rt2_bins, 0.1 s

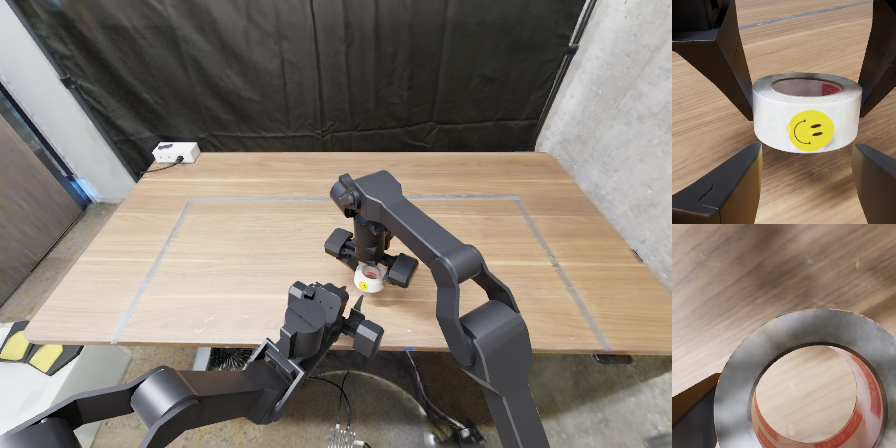R 415 -45 85, 3 -7 -100, -52 -85 4, 61. L 351 -3 108, 81 -50 -29, -52 -85 1, 35. Camera 37 16 641, 69 2 -72, 1 -100 -2

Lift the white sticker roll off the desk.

0 128 127 128 128 128 128 106 128 127 127 128 128 128 147
